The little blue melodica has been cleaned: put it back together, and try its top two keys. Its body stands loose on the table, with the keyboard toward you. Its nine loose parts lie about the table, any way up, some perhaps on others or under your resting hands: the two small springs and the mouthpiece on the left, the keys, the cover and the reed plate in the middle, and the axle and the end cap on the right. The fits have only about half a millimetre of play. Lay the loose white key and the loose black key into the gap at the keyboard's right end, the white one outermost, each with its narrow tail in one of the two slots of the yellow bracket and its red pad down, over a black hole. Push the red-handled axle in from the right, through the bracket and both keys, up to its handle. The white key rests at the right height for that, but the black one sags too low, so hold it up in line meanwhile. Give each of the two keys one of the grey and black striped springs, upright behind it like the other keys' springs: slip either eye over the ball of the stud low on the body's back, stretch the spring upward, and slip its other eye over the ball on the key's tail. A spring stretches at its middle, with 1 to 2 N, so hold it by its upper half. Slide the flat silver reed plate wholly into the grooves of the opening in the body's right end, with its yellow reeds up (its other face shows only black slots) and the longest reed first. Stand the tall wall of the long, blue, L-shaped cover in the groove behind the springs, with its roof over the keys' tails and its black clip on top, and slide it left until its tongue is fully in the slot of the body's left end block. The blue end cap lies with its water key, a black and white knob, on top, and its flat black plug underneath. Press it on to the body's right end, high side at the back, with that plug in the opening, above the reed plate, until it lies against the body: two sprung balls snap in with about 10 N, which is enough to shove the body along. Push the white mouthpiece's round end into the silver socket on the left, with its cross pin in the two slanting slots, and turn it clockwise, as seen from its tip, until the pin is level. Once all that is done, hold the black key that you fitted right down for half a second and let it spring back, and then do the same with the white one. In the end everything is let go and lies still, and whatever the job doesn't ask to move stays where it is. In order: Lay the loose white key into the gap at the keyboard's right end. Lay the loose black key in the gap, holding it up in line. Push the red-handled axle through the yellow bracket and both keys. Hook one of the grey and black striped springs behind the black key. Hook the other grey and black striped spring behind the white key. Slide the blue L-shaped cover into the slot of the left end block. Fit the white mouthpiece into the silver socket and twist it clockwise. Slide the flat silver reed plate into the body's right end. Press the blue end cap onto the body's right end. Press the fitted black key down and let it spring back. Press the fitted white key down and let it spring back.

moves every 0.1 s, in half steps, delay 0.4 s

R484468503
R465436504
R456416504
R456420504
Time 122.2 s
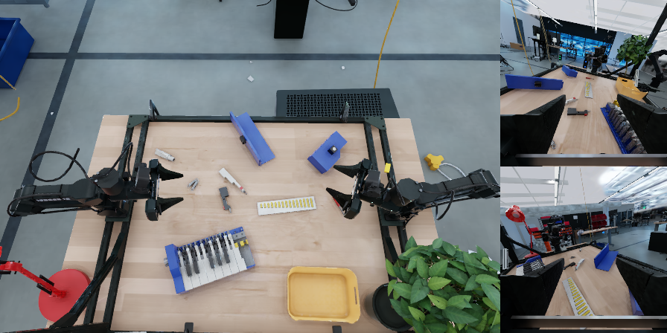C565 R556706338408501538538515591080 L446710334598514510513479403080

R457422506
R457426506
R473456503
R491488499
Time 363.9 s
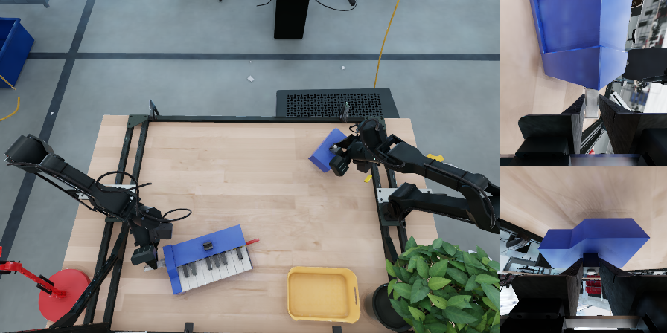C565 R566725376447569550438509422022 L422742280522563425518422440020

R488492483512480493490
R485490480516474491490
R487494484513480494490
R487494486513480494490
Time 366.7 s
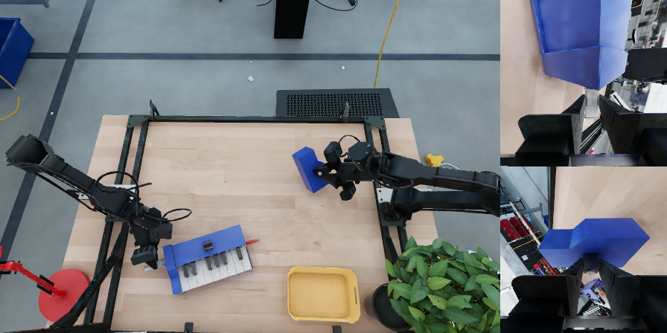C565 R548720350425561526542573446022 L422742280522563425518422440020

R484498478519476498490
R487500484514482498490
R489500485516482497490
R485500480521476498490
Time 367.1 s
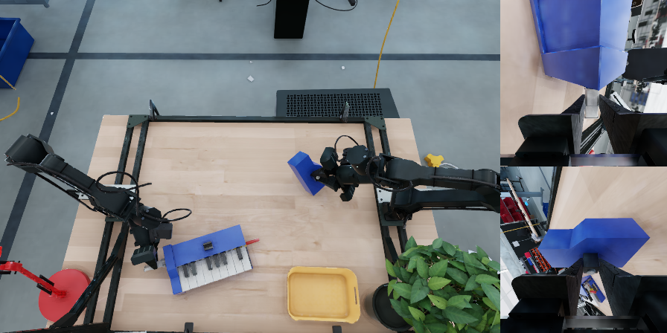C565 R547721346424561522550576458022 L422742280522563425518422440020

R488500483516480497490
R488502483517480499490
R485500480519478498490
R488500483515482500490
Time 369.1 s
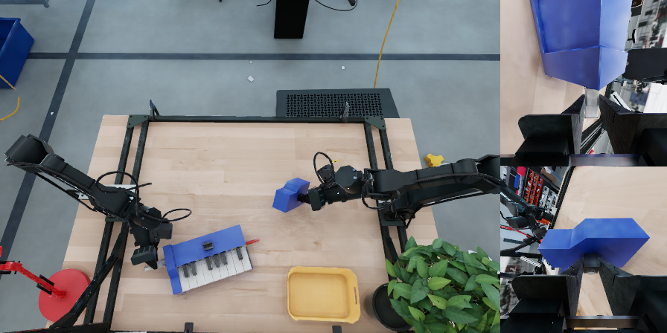C565 R535725328418558501551571549022 L422742280522563425518422440020

R485504480521478504490
R488502483517482504490
R488502481517480504490
R484506478519478503490
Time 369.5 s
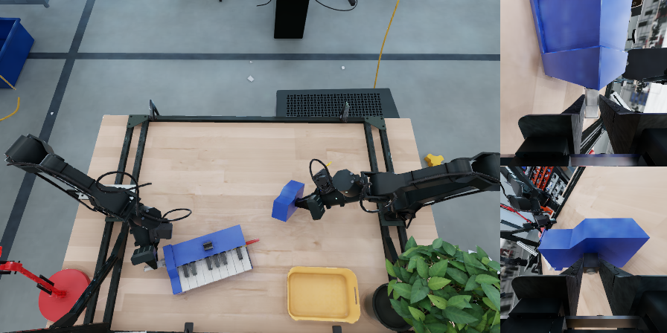C565 R533726325418557497544566561022 L422742280522563425518422440020

R488504483517482504490
R487502484517482504490
R485506480521478504490
R488504483517482504490
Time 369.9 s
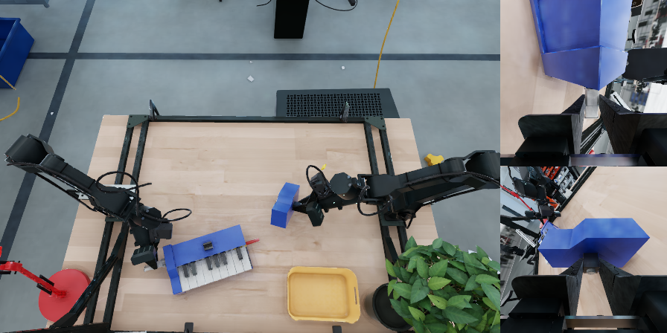C565 R531728321418557493532557576022 L422742280522563425518422440020

R487504484518482506490
R485506480520478507490
R488506483518482506490
R486502482516482506490
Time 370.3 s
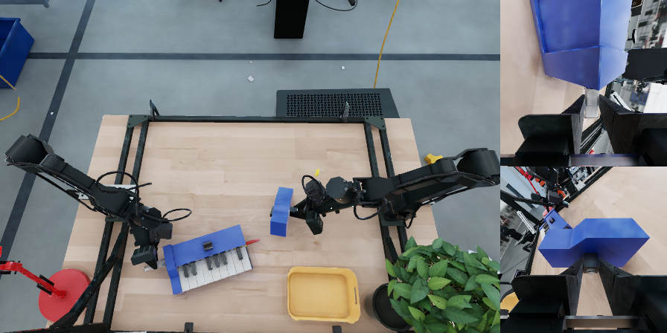C565 R529729318418556488520547586022 L422742280522563425518422440020

R484508478518480506490
R488504481518482506490
R488504483516482506490
R488508483516484506490
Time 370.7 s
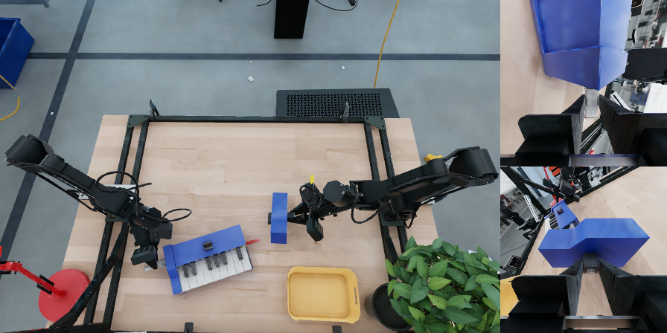C565 R527731315418555484508538592022 L422742280522563425518422440020

R486508482516484506490
R493504488511488504490
R492504491509490505490
R491506489511488504490
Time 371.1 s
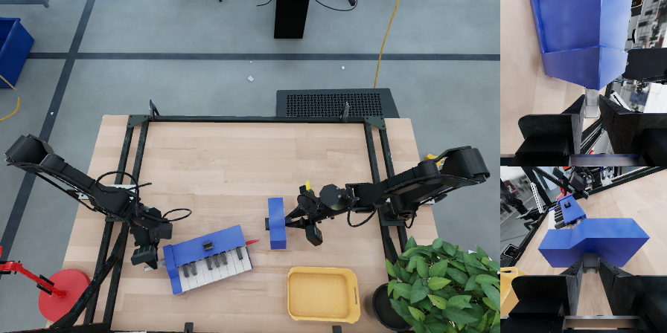C565 R525734311419555480494526596022 L422742280522563425518422440020

R491506489511488506490
R492504491509490505490
R493504490508492503490
R494504492508492503490
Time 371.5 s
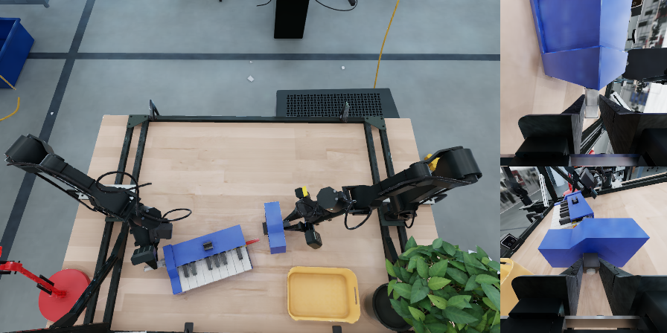C565 R523736309419554478486518597022 L422742280522563425518422440020

R495504493506494504490
R496506495505494502490
R496504495505494502490
R496506495505496502490
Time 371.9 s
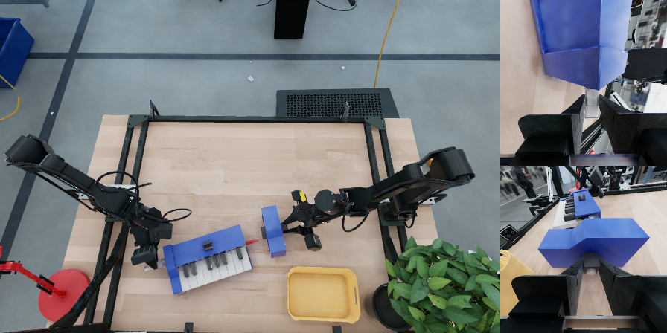C565 R522737307419554476479512597022 L422742280522563425518422440020

R496502495503496503490
R494502496503496503490
R493504494503494503490
R495502493504494505490
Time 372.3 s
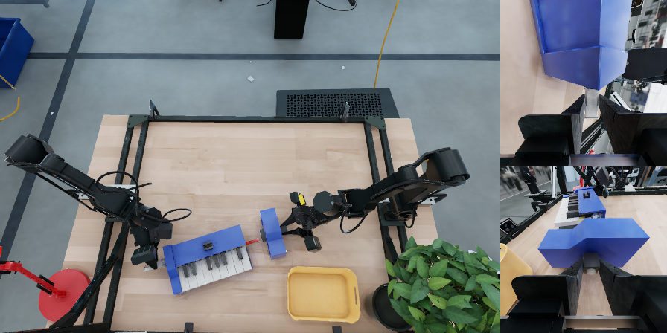C565 R522739307420554475476508597022 L422742280522563425518422440020

R497504493504494505490
R495504493505496502490
R498506494505496502490
R496502495503496503490
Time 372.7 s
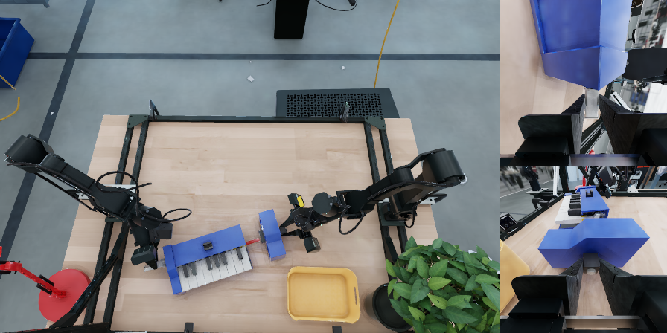C565 R521740306420553474473506596022 L422742280522563425518422440020

hold
R496496500
R496496502
hold
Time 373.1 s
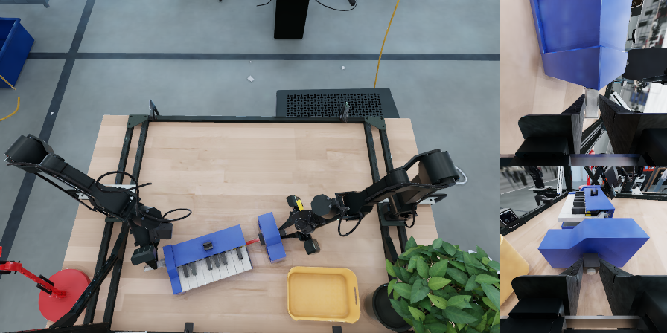C565 R521741305419553473470502595022 L422742280522563425518422440020

R497496499
hold
hold
R494502496
